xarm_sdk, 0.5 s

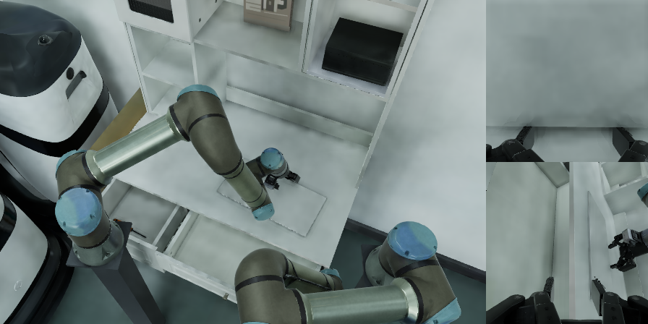R 25 -155 63, 85 23 -47, 51 -17 84, 45. L 482 -125 3, 40 -19 -90, 42 91 0, 88. Camera -522 -57 1482, 58 6 -81, 10 -99 0
right.set_servo_cartesian([25.3, -155.2, 63.1, 119.4, -15.5, 96.8])
right.set_gripper_position(441)
left.set_servo_cartesian([481.5, -124.6, 3.4, -179.8, 26.4, 155.3])
left.set_gripper_position(850)

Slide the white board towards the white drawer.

right.set_servo_cartesian([25.3, -155.2, 63.1, 119.2, -15.5, 96.8])
right.set_gripper_position(447)
left.set_servo_cartesian([455.8, -110.7, 3.8, -179.8, 26.4, 156.5])
left.set_gripper_position(849)
